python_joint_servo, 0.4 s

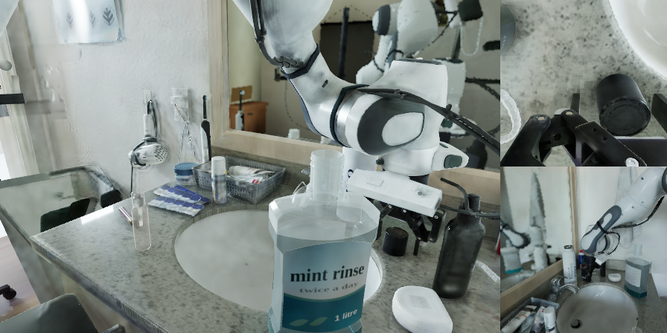R joints -8 33 -6 -104 9 144 -24, 669 -160 15, 14 1 -99, -3 100 0, 72. Camera 85 -356 363, 65 68 -33, 72 -69 0
arm.servo_j([-0.143, 0.572, -0.112, -1.811, 0.163, 2.517, -0.411])
arm.gripper.move(0.072)

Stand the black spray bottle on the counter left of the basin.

arm.servo_j([-0.127, 0.474, -0.132, -1.796, 0.140, 2.403, -0.371])
arm.gripper.move(0.088)
